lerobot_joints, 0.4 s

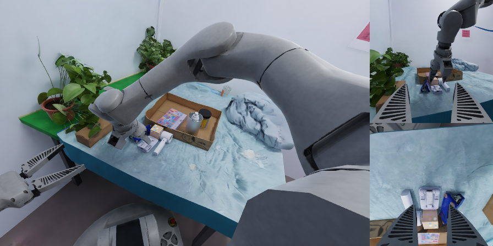R joints 29 -5 -131 -95 4 -50 62, 417 -94 80, 37 -37 -85, 72 69 2, 76. L joints 87 71 34 -93 -59 -47 -35, 285 158 169, 57 -82 0, -82 -57 0, 110. Base. Head -24 41. Camera -109 0 632, 68 -40 -61, -35 -91 20
{"right_j1.pos": 28.6, "right_j2.pos": -4.7, "right_j3.pos": -130.6, "right_j4.pos": -95.0, "right_j5.pos": 3.7, "right_j6.pos": -50.0, "right_j7.pos": 62.4, "right_grip.pos": 63, "left_j1.pos": 86.9, "left_j2.pos": 70.9, "left_j3.pos": 34.0, "left_j4.pos": -93.0, "left_j5.pos": -58.8, "left_j6.pos": -46.9, "left_j7.pos": -35.2, "left_grip.pos": 91, "forward.pos": 0.0, "left.pos": 0.0, "turn_left.pos": 0.0, "pan.pos": -24.1, "tilt.pos": 41.1}

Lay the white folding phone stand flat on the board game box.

{"right_j1.pos": 29.6, "right_j2.pos": -2.6, "right_j3.pos": -132.2, "right_j4.pos": -94.5, "right_j5.pos": 6.2, "right_j6.pos": -49.5, "right_j7.pos": 61.1, "right_grip.pos": 64, "left_j1.pos": 86.9, "left_j2.pos": 70.9, "left_j3.pos": 34.0, "left_j4.pos": -93.0, "left_j5.pos": -58.8, "left_j6.pos": -46.9, "left_j7.pos": -35.2, "left_grip.pos": 91, "forward.pos": 0.0, "left.pos": 0.0, "turn_left.pos": 0.0, "pan.pos": -24.1, "tilt.pos": 41.0}
